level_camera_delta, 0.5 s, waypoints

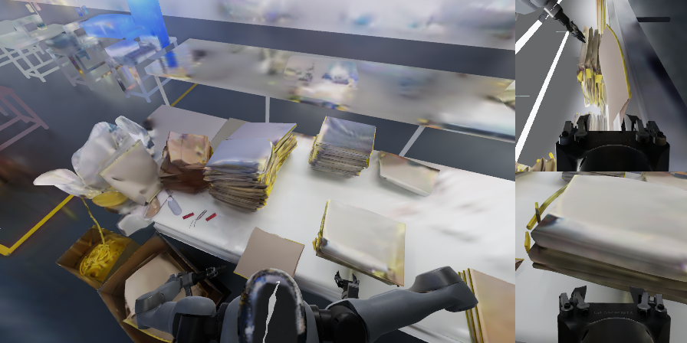R 439 1225 289, 27 65 71, 96 -12 -25, 69. L -228 1335 344, 95 1 30, -1 100 0, 54. Camera 1371, -2 77 63, 100 3 0

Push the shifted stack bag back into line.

R556554496517517509499 L500500500500500500501
